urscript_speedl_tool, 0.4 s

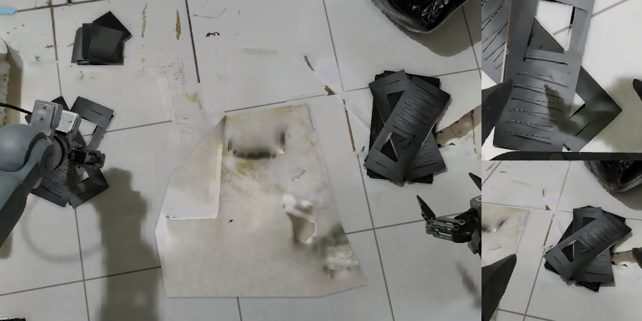R 356 1112 196, -31 58 75, 92 -1 39, 101. L -329 1275 293, 6 97 23, 97 -1 -24, 101. Camera 1331, 0 98 21, 100 0 0

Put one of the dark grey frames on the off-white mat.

speedl(in_tool([0.000, 0.000, 0.000, 0.00, 0.00, 0.00]), a=5) # right
rq_move(0) # right
speedl(in_tool([0.015, -0.042, 0.037, -0.04, -0.25, 0.13]), a=5) # left
rq_move(0) # left
